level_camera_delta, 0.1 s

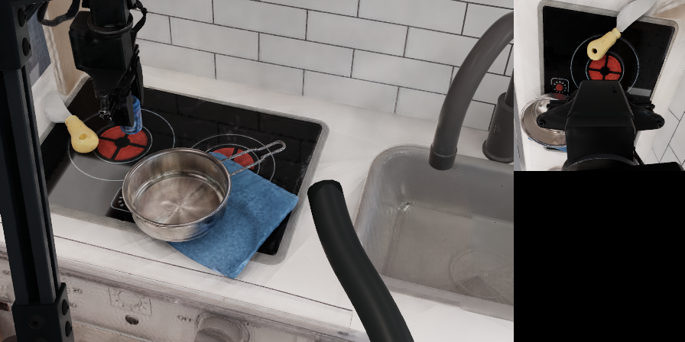R -126 505 586, 0 100 0, 15 0 99, 21. Camera 567, 0 71 70, 100 0 0

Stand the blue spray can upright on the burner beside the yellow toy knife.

R494531504499493500489
